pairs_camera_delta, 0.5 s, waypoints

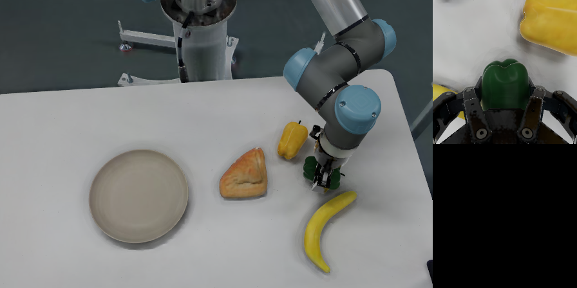R 240 70 1035, -1 45 90, 29 -86 43, 64. Camera 969, 1 -45 -89

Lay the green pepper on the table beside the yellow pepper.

position x=+0 y=-15 z=-30 grip=+24
